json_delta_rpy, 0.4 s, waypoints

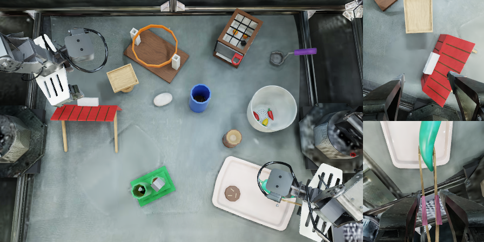R -170 -314 157, -5 -10 -99, 91 -42 -1, 24. L 119 238 181, 10 -24 -97, -92 -38 0, 64. Camera -122 -7 845, 21 -2 -98, -1 -100 2

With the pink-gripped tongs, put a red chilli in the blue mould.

{"right": {"position": {"x": -15.6, "y": -1.8, "z": -46.1}, "rotation": {"roll": 0.5, "pitch": 0.0, "yaw": 3.0}, "grip": 0.00}, "left": {"position": {"x": 0.0, "y": 0.2, "z": -0.2}, "rotation": {"roll": 0.1, "pitch": 0.0, "yaw": 0.0}, "grip": 1.00}}
